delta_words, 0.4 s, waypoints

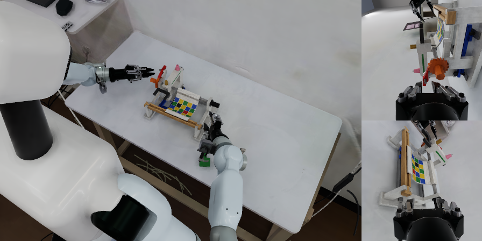R 92 1063 706, -18 45 88, 34 -81 48, 57. L -150 1040 947, 100 -5 4, 4 100 7, 27. Camera 1183, -2 84 55, 100 2 0

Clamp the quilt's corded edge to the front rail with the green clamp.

R down 27 near 63 tipnear 8 ccw 1 tipleft 26 open 1 L open 1
